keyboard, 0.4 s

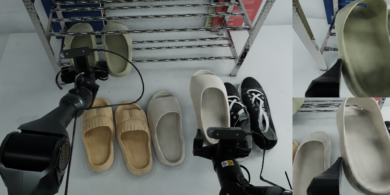R 196 670 297, 3 46 89, 100 -2 -2, 86. L -201 663 535, -20 53 82, 97 2 22, 88. Camera 777, 0 85 53, 100 0 0

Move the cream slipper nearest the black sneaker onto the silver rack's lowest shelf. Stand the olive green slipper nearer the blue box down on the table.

R> r1 w1 x41 L> w1 x40
